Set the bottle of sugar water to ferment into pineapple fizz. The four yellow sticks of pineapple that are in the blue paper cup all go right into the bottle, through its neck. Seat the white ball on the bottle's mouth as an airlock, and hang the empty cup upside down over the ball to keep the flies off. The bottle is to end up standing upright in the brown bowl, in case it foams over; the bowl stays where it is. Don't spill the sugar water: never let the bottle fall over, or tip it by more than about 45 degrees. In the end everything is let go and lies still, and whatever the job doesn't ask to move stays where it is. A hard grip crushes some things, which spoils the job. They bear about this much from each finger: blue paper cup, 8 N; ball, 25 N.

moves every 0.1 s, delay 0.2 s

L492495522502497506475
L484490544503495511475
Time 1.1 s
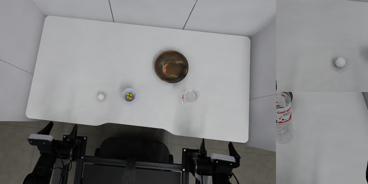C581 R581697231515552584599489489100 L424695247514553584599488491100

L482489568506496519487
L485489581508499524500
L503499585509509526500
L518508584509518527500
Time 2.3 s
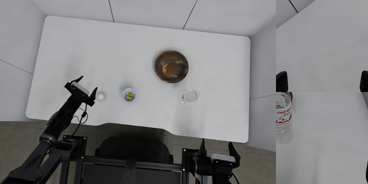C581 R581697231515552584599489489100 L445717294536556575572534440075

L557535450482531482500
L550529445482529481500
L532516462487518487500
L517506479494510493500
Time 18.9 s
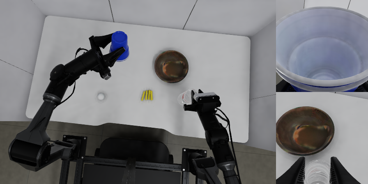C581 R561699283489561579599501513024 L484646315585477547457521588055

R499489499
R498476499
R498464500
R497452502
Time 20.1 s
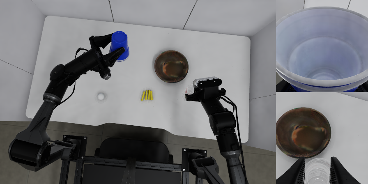C581 R560687292491572569598495518024 L484646315585477547457521588055

R466463561513498508490
R465464561514498508490
R465468558514498509490
R466475555514498509490
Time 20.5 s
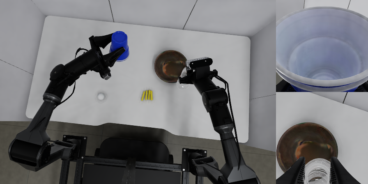C581 R553688309488573567597495522024 L484646315585477547457521588055

R472486543513499509490
R476494532513500508490
R481501522512501508490
R484506515510501508490
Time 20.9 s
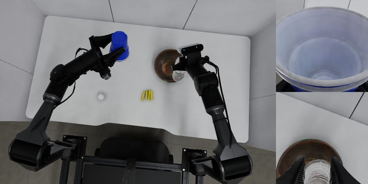C581 R546691322486571569597495526024 L484646315585477547457521588055

R489501512510502508490
R492498509508503507490
R492500507506503507490
R493504506504502506490
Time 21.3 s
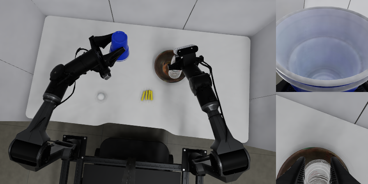C581 R544697325483567573596496526024 L484646315585477547457521588055

R493503505502502505490
R493503503501502505490
R493503502500502505490
R493503502500502505490
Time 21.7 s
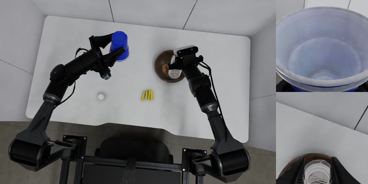C581 R544697326482563576596496526024 L484646315585477547457521588055

R494503502500502505490
R494503502499502505490
R494503502499502504490
R494502501499502504490
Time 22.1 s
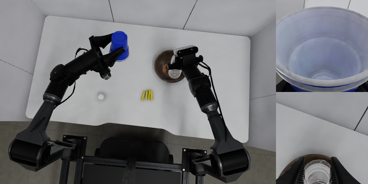C581 R543697326482562576596496526024 L484646315585477547457521588055

R496502501499502504490
R496502500499501503490
R496502500499501503490
R497502500
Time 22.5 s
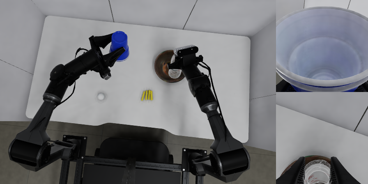C581 R543697327482562577597496525024 L484646315585477547457521588055

R497502499
R497502499
R497501499
R498501499
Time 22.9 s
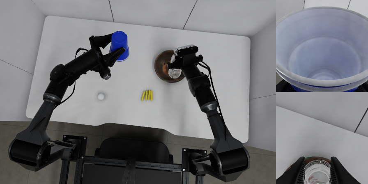C581 R543697327482561577597497525024 L484646315585477547457521588055

R498501498
R498501498
R498501498
R498501498
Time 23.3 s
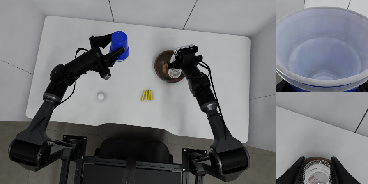C581 R543697327482561577597498525024 L484646315585477547457521588055

R499501499
R499501499
R499501498
R499501498
R499501499
R497499498501500501490
R495497498504500501490
R495495498506500502490
R495494497507499502490
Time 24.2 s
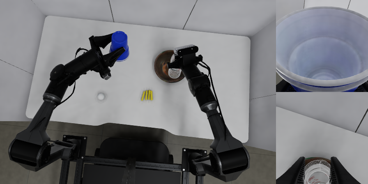C581 R543697327482561577597498524024 L484646315585477547457521588055

R495493498508499501490
R495491498508499501490
R495489499509499502490
R495488499510499501490
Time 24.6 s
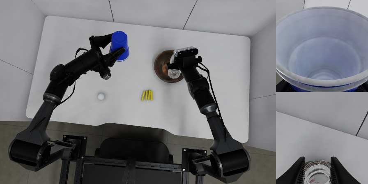C581 R542697327481556580597499524024 L484646315585477547457521588055

R495488500508499501490
R495489500506498501490
R495489501505498500490
R495489501505498500490
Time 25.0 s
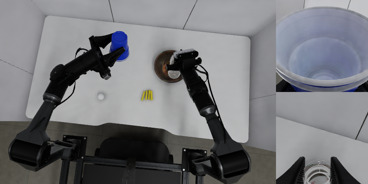C581 R542697326481552583597500523024 L484646315585477547457521588055

R495489500505498500490
R496490501505498500490
R497490501504498500490
R499491502503499500490
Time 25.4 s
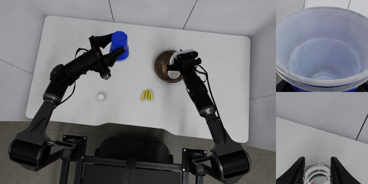C581 R542697326480552583597499523024 L484646315585477547457521588055

R500491502503499500490
R500492502503499500490
R500492502
R501493502
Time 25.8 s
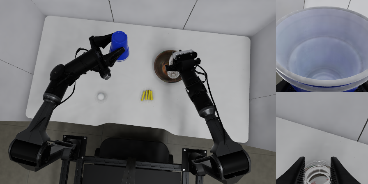C581 R541697326480551584597500524024 L484646315585477547457521588055

R501493502
R501493502
R501494502
R501494502
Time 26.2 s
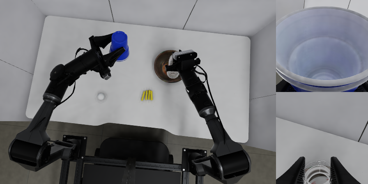C581 R541697326479551584597500524024 L484646315585477547457521588055

R501494502
R501495502
R501495502
R501495501
R501495501
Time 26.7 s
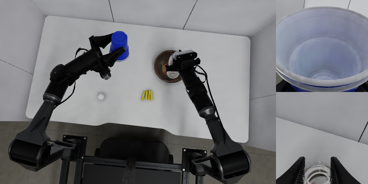C581 R541697326479551584597500524024 L484646315585477547457521588055

R501496501
R501496501
R501496501
R500496501
R500496501
R500497501
R500497501
R500497501
R500497501
R500498501
R500498501
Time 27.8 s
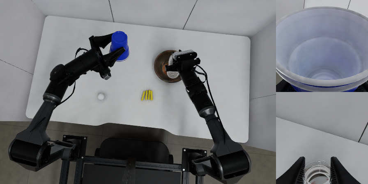C581 R541697326479551584597500525024 L484646315585477547457521588055

R500498500
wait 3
R500494500
R500489500
R500486500
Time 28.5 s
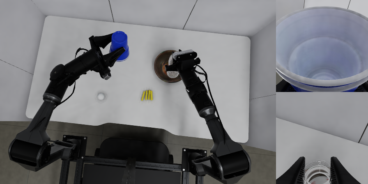C581 R541696326479550584597500525024 L484646315585477547457521588055

R500486499
R501493498
R501499497
R500503497
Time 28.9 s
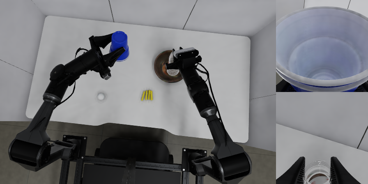C581 R540691327478548585597500525024 L484646315585477547457521588055

R501504498
R501504498
R500503498
R500503498
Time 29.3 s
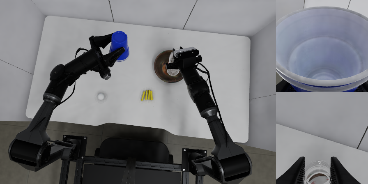C581 R540690327478549585597500525024 L484646315585477547457521588055

R500502499
hold
hold
hold
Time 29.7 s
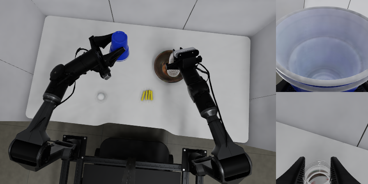C581 R540691326479550584597500525024 L484646315585477547457521588055

R502503500502501501490
R503505501503501502490
R503507501505500503490
R503507501506500503490
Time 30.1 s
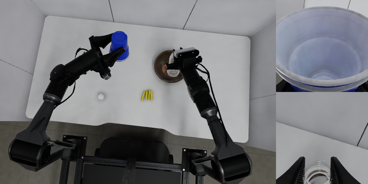C581 R541691326479549584597501524024 L484646315585477547457521588055

R504507501507500503490
R504507500507500503490
R505507500507501503490
R505507500507501503490
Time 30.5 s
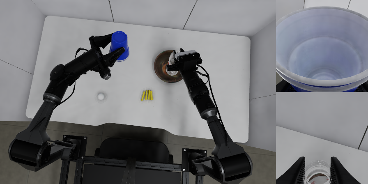C581 R541693326477544587597502525024 L484646315585477547457521588055

R505504500506501502490
R504502501504501502490
R503502501
R502502501
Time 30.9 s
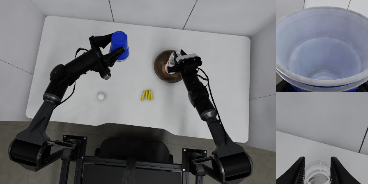C581 R542695326476538589597504524024 L484646315585477547457521588055

R502502501
R502502501
R502502501
R501502501
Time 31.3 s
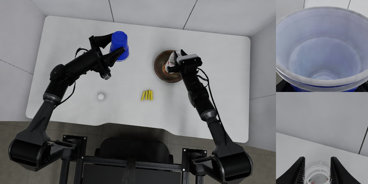C581 R542695326476537590597504524024 L484646315585477547457521588055

R500502501
R500502501
R500502500
hold
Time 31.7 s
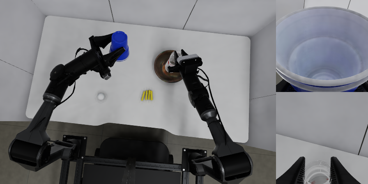C581 R543695326476536590597504524024 L484646315585477547457521588055

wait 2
R500504500
R500508500
R500512500
R500513500
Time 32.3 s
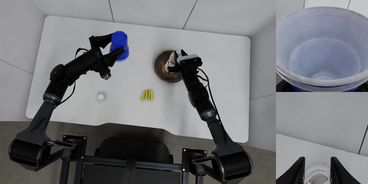C581 R543696326476537590597504524024 L484646315585477547457521588055

R500511500
R500511499
R500511498497500499490
R500511498496500499490
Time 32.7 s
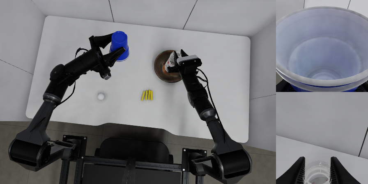C581 R543696326476534591597504524024 L484646315585477547457521588055

R500511498496500499490
R500511498496500499490
R500511498497500499490
R500510498497500499490
R500510498497500499490
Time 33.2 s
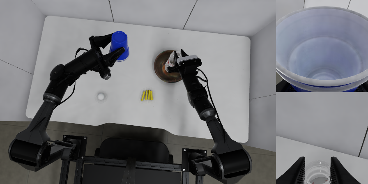C581 R543696326476534591597504524024 L484646315585477547457521588055

R500509498497500499490
R499509498497499499490
R499508498
R500508498
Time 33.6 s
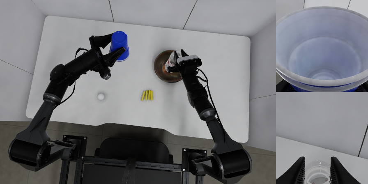C581 R543696326476534591597504524024 L484646315585477547457521588055

R500508498
R500507499
R500507499
R501506499
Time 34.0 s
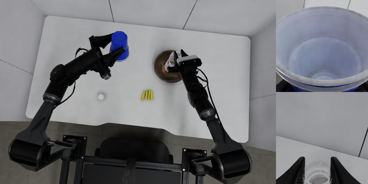C581 R543696326476534591597504524024 L484646315585477547457521588055

R501506499
R500506499
R500505499
R500504499
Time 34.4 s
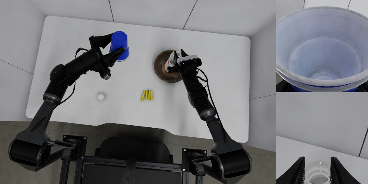C581 R543696326476534591597504524024 L484646315585477547457521588055

R500504499
R500504499
R500504499
R501504499
R501503499
R501503499
R500503499
R500503499
R500503499
R500503500
R501502500
R501502500
R500502499
R500502499
R500502500
R500502500
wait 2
R500502499500500499536
R500502499500500499536
R503496487501500500529
R504468480508500502510
R500465467506500504500
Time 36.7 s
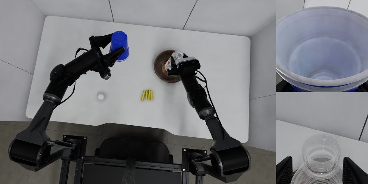C581 R544706324478544587597503524054 L484646315585477547457521588055

R497469458501500505500
R486491458490501508500
R478512462481502510500
R473522467475505510500
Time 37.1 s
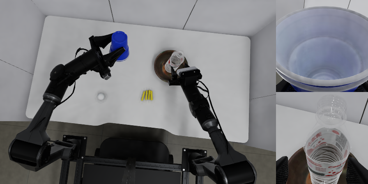C581 R544708308477554581597507523058 L484646315585477547457521588055

R471524470473506508500
R467521478472509505500
R462517486473508503500
R455514493474511501500
